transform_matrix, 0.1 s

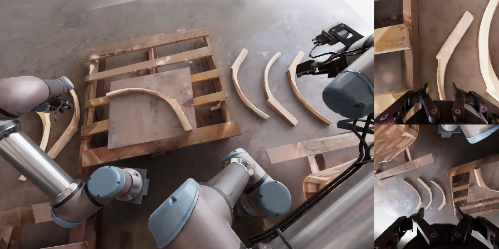R 375 -380 632, 47 -2 -88, 1 100 -2, 87. L 427 872 114, 1 -2 -100, -18 98 -2, 67. Camera -15 -36 1079, 38 8 -92, 10 -99 -5
right matrix: -0.884 0.010 0.468 0.375 0.000 1.000 -0.022 -0.380 -0.468 -0.019 -0.884 0.632; gripper: 0.087
left matrix: -0.983 -0.185 0.008 0.427 -0.185 0.983 -0.015 0.872 -0.005 -0.017 -1.000 0.114; gripper: 0.067

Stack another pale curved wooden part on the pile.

left matrix: -0.983 -0.184 0.007 0.424 -0.184 0.983 -0.016 0.881 -0.004 -0.017 -1.000 0.101
